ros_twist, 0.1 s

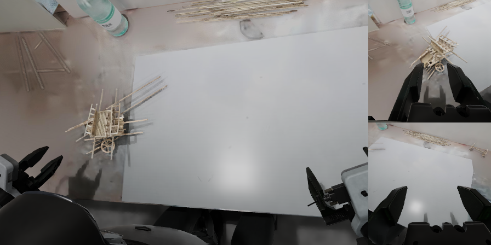R 175 -275 179, 74 33 -58, 40 -92 -1, 82. L 159 279 168, 76 -34 -56, -43 -90 -4, 37. Camera 145 -187 685, 16 31 -94, 7 -95 -30

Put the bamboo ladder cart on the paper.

right_twist: {linear: {x: 0.000, y: 0.000, z: 0.000}, angular: {x: 0.00, y: 0.00, z: 0.00}}
right_gripper: {position: 0.082}
left_twist: {linear: {x: 0.030, y: 0.000, z: -0.009}, angular: {x: 0.63, y: -0.26, z: -0.77}}
left_gripper: {position: 0.026}
